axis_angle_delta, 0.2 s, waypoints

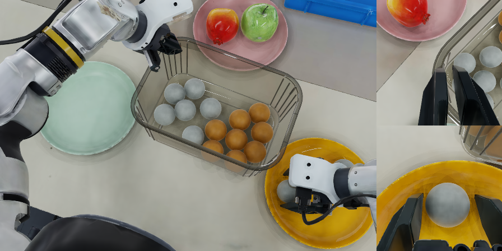R 261 -157 24, -11 60 -79, 99 16 -1, 51. L 414 97 122, 39 -46 -80, -75 -66 1, 7. Camera 68 -43 695, 35 12 -93, 33 -94 0

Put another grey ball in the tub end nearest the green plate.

right position: -0.2 0.0 -0.3; rotation: -0.65 0.31 0.69 1.0; gripper: 5.2
left position: 0.0 0.0 0.0; rotation: 0.32 0.91 0.27 0.1; gripper: 0.0
